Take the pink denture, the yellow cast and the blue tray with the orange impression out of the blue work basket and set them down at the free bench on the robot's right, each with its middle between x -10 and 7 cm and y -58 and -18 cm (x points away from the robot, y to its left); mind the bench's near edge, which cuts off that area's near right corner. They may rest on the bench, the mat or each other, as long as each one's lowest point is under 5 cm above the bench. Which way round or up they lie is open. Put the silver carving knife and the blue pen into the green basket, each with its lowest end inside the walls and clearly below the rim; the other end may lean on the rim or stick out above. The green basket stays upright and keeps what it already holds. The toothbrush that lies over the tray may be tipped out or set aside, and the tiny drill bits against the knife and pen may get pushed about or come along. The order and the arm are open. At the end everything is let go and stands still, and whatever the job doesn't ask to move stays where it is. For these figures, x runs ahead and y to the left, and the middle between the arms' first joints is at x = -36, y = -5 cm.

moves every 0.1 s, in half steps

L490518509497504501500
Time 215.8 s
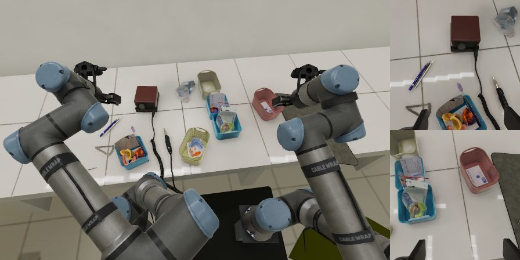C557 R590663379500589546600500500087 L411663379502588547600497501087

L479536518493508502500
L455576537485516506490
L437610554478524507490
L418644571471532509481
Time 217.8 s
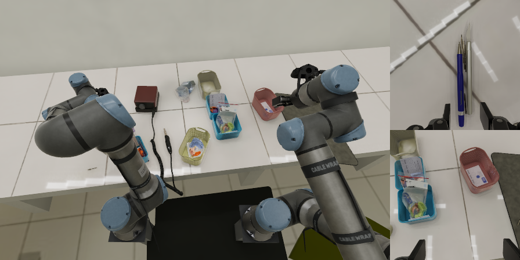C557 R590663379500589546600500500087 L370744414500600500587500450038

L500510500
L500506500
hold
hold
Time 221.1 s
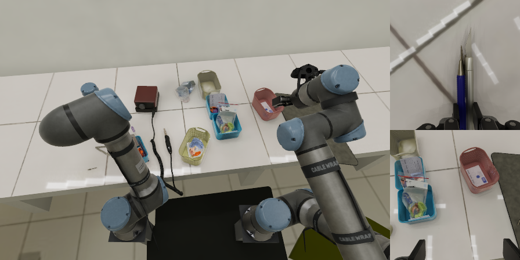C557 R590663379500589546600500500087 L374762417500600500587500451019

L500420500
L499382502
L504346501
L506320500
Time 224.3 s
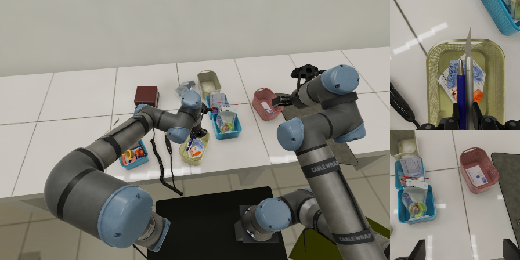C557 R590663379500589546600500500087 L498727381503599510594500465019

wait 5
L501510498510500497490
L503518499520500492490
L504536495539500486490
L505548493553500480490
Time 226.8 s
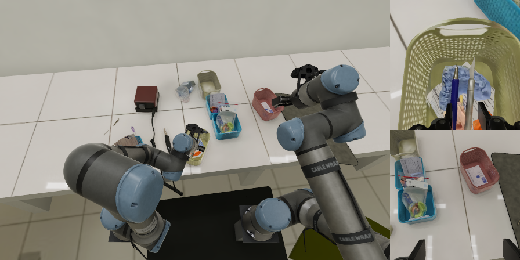C557 R590663379500589546600500500087 L499750379516589543594500465034

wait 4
R519500500 L498478499
R538500500 L499458497
R570500501 L496416492
R595500501 L497378490
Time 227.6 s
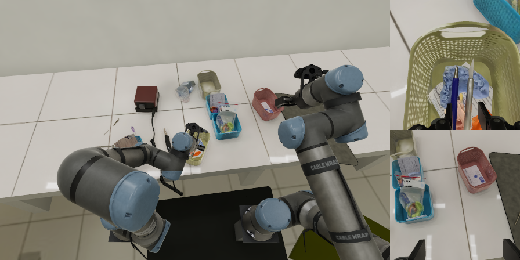C557 R594664379500589545600500500087 L499746379516589543594500465033

R614498501 L477360486499504502500
R625498501 L457352483499508502500
R631498501 L412388480494528511506
R635498500 L370424478488546515506
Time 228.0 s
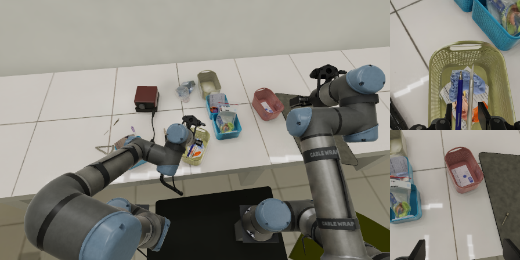C557 R608664379500589545600500500087 L493730377516590541592501461034

R635498500 L330466477484562522511
R637498501 L303496476481572525511
R627498500 L285518474480578527510
R616498500 L276528473478582526510
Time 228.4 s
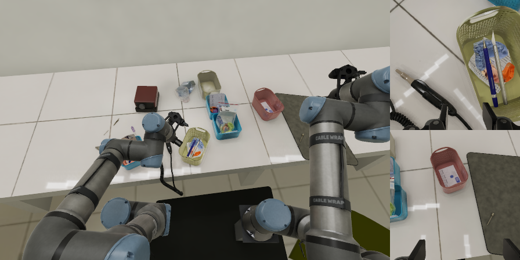C557 R624664379500589545600500500087 L471728375516594529577507437044

R593498500 L272532474478584526511
R570498499 L268536473478584528510
R547498499 L266536474478584528511
R527498501 L263534475478584528510
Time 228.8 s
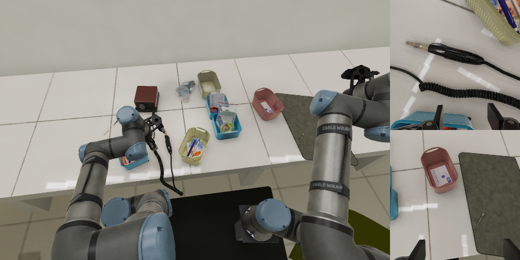C557 R633664379500589545600500500087 L443732372512598515550507414055

R515498501 L280532477478578526508
R508498501 L296530478480572523508
R504498501 L326524482483562519506
L351520484486552516506
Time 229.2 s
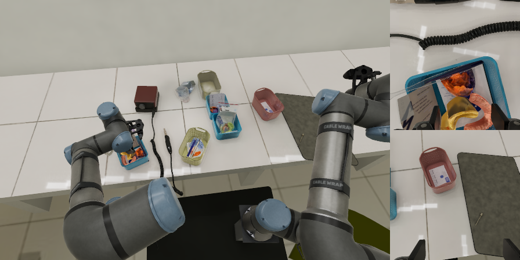C557 R635664379500589545600500500087 L418736369505600504521503402063

L388516489489540513500
L416512492492530510500
L446508496495518507500
L469504498497510503500
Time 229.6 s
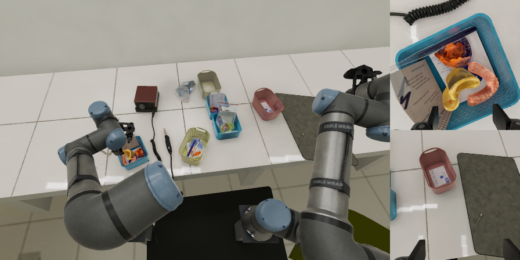C557 R635663379500589546600500500087 L407738368501600500507500400066

L483502500499506502500
L491500501
L495500502
L497498501
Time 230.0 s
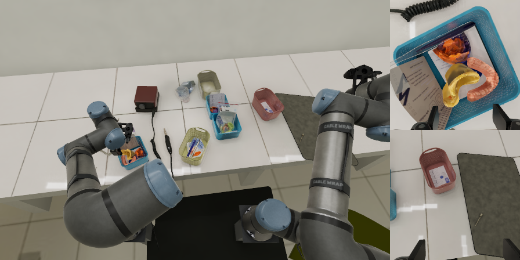C557 R635663379500589546600500500087 L406738368500600500505500400066

L497500501
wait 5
L515514501
L527530501497500501500
L537552502
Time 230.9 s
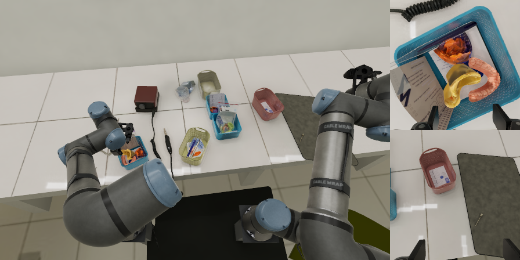C557 R635663379500589546600500500087 L406739368500600500505500400066

L544568500
L536578500
L526584498
L516576497
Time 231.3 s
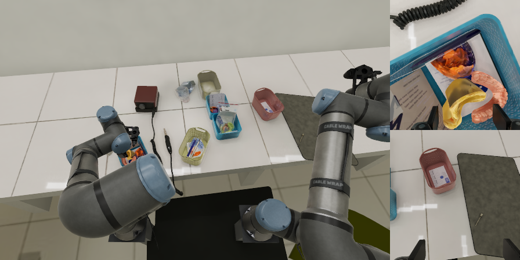C557 R635663379500589546600500500087 L411747369499600499505499400066

L510568497
L505554498
L503544497
L503530497
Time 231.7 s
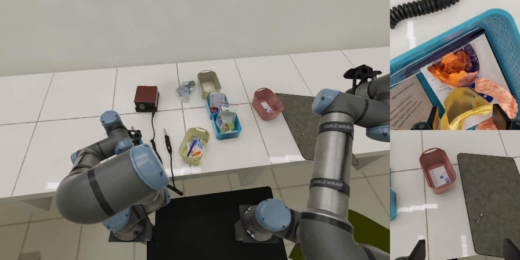C557 R635663379500589546600500500087 L411754369499600499505499400066

L503518497
L503510497
L503506497
L503504499
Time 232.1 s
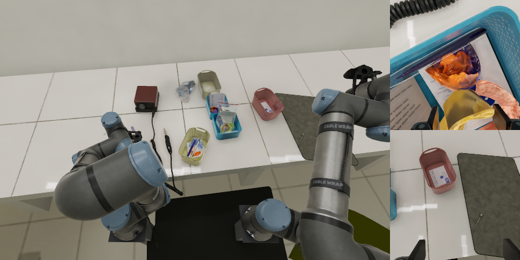C557 R635663379500589546600500500087 L411756369499600499505499400066

L503504499
L501502498
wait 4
L500500500499500502460
L500498500499500502460
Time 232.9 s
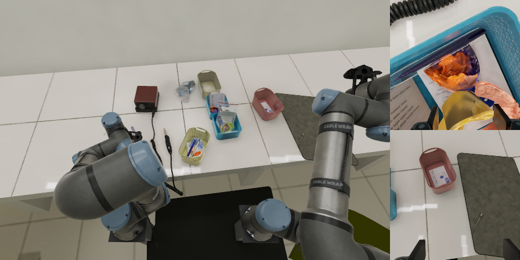C557 R635663379500589546600500500087 L411756368499600499505499400065

L500498500499500502460
hold
L499484504502500501460
L497468508502500501460
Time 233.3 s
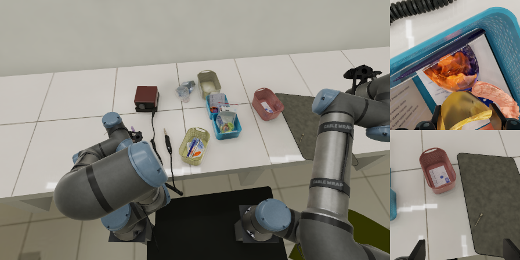C557 R635663379500589546600500500087 L411756368499600499505499400059

L497442508502500501460
L497422508
L509392505
L520368505
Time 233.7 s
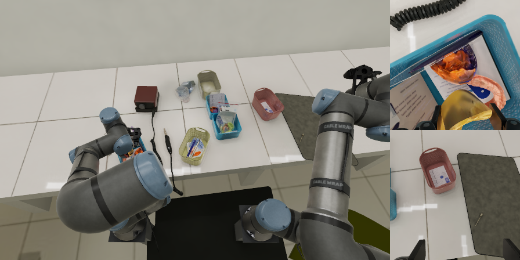C557 R635663379500589546600500500087 L411747369499600499505499400059

L565370501497500503490
L608380499492500506490
L658406497488500511490
L692428496487500513490
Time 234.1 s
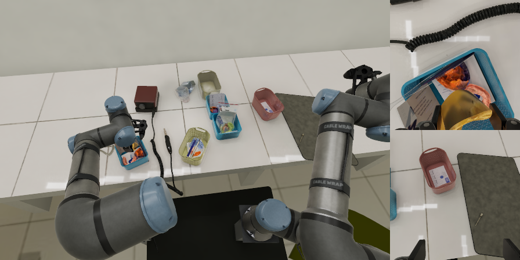C557 R635663379500589546600500500087 L423733369496600496505496400059

L715450496485500514490
L728466496485500514490
L735478494484500516490
L737486495484500516490
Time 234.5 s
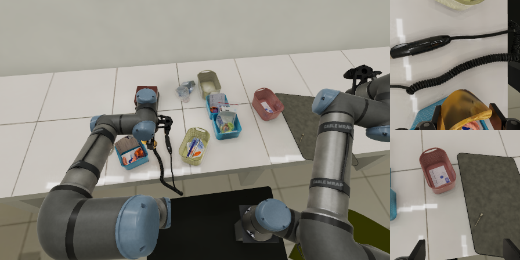C557 R635663379500589546600500500087 L449728369491599490506490401059

L739490494484500516490
L741494494484500516490
L741498494484500516490
L743500495484500516490
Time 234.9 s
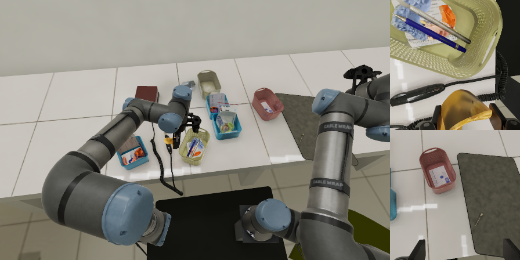C557 R635663379500589546600500500087 L478727369484597483507484401059

L744502493485500514490
L744504493485500514490
L742514493485500514490
L739526494484500516490
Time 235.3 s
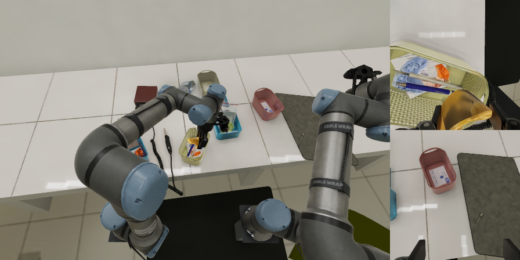C557 R635663379500589546600500500087 L507727369479595477508478403059

L731556493484500516490
L720584494484500516490
L690610494485500514490
L663628495487500513490
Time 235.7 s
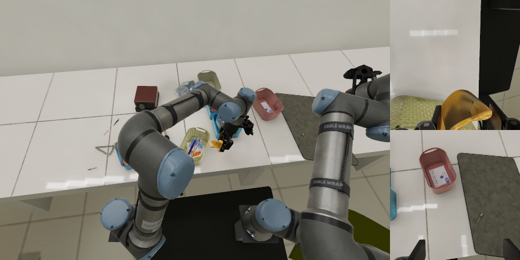C557 R635663379500589546600500500087 L533735369473592471509473404059

L614634495490500509490
L575632496494500506490
L541614497
L522596499
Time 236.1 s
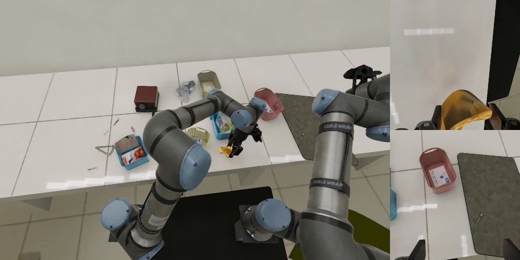C557 R635663379500589546600500500087 L544750368470590468510470405059

L511572499
L503558499
L501540498
L500526500
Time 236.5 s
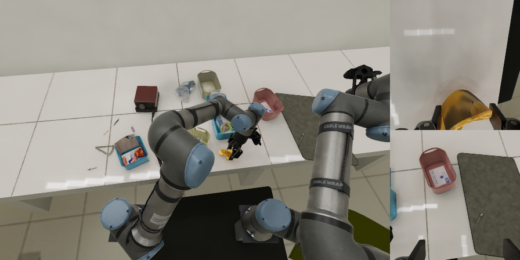C557 R635663379500589546600500500087 L545757368469590468510470405059

L500516500500500500514
L500508500500500500514
L500506500500500500514
L498504499498500499514
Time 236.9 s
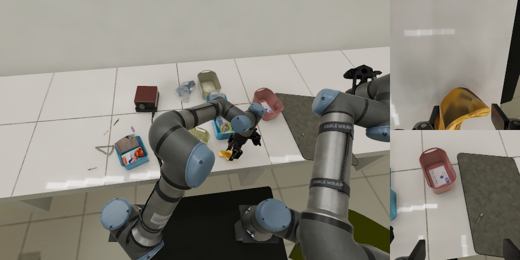C557 R635663379500589546600500500087 L545758368470590468510470405068

L498504499498498499509
hold
hold
hold
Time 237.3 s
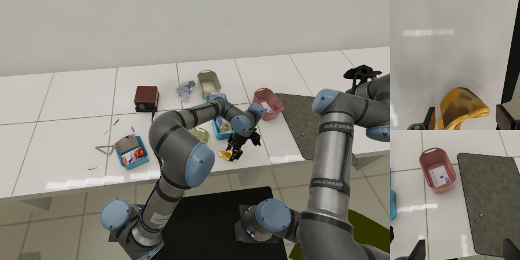C557 R635663379500589546600500500087 L545759368470590468510469405073

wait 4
L506480506
L513462513
L522436522
L528418529
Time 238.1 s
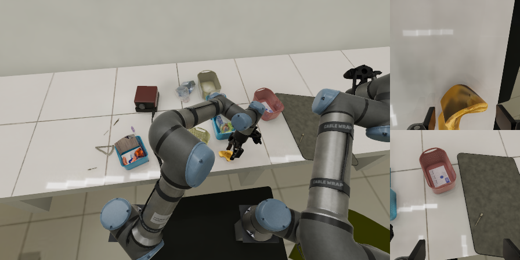C557 R635663379500589546600500500087 L546755369470590467511469406073

L524418527501504498460
L519424524501504498460
L488432517500516494460
L460434512499524489490
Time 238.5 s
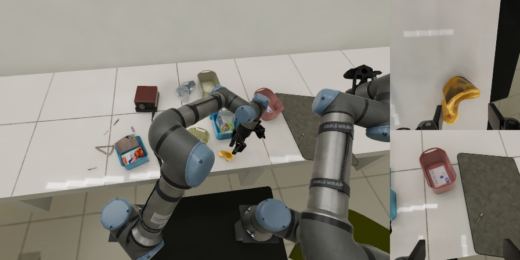C557 R635663379500589546600500500087 L548746372470590468508469405048

L415424507498542480473
L376416504498558474489
L337424501497572467500
L310432500496580463500
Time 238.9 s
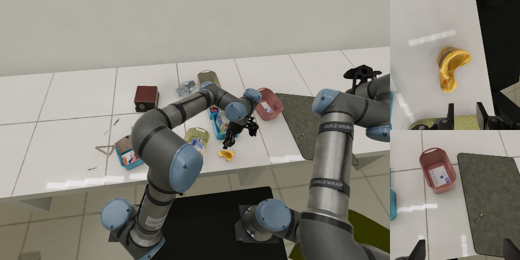C557 R635663379500589546600500500087 L535737373473592473485468407029

L289454499496586463500
L277470497497588461500
L270484497497590461500
L269492496497590461500
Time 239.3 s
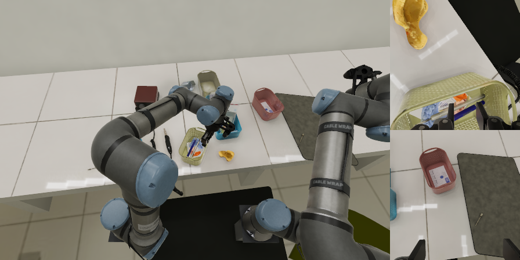C557 R635663379500589546600500500087 L509733373480596479447472420029

L269496496497590461500
L269498494495590460500
L269500494495590460500
L269502494495590460500
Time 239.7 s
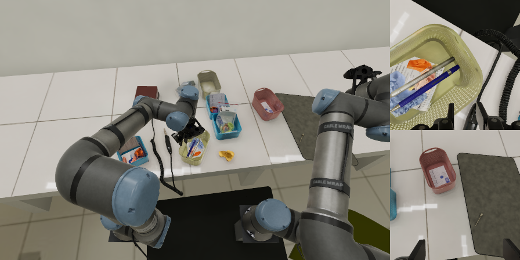C557 R635663379500589546600500500087 L480732373489598483418482446029

L269504494497590459500
L269506494497590459500
L272508493497588459500
L272512493497588459500
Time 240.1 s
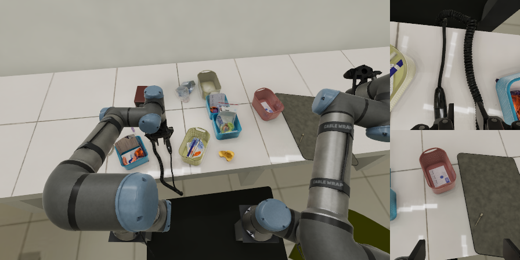C557 R635663379500589546600500500087 L453733373500598483402496480029

L286516494496584463500
L300520492495578465500
L329522494498568470500
L357522493498556474500
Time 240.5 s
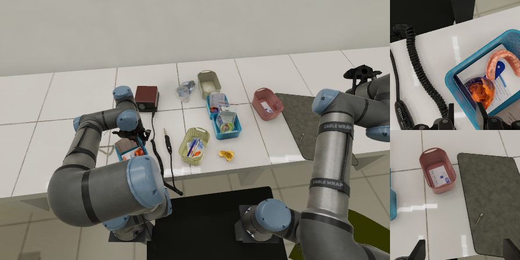C557 R635663379500589546600500500087 L429735373508598480401511512029

L394520495498542480500
L423516497499532485500
L450510498499520491500
L470504500499512496500
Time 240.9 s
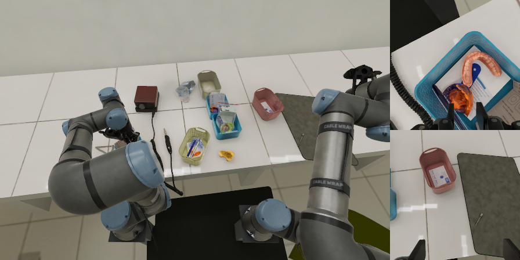C557 R635663379500589546600500500087 L418738372512597477405518526029

L483502500501506498500
L491500501
L496500501
hold
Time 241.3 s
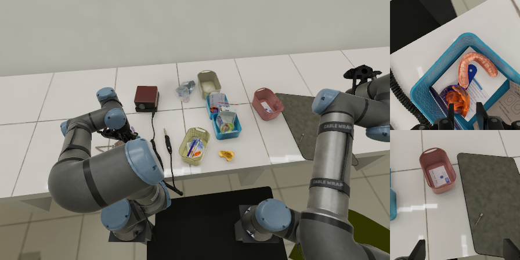C557 R635663379500589546600500500087 L417738372512597477406518528029

hold
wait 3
L497516484494500498500
L493532470491502495500
L491556452487502494500
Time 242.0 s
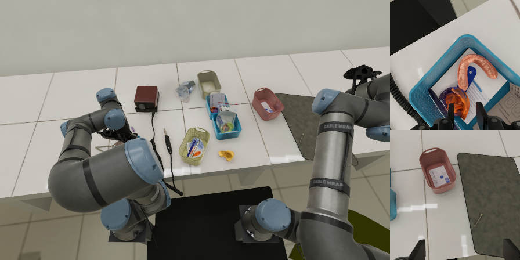C557 R635663379500589546600500500087 L416739371512596476406519528029

L489574441484502490500
L494582443486502491500
L499586449489502494500
L504578459493500495500
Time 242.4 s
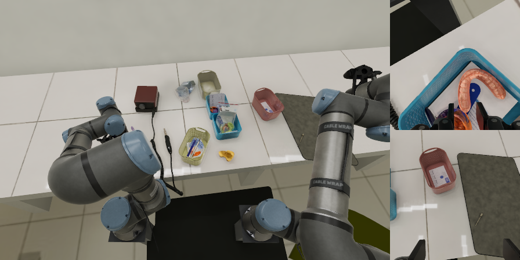C557 R635663379500589546600500500087 L415748364515594471407524528029

L507570468
L508556477
L508546484
L506532489
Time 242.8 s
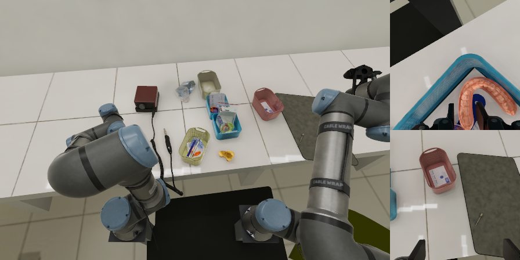C557 R635663379500589546600500500087 L416756361516594470407525527029

L503520492
L501512496
L501506498
hold
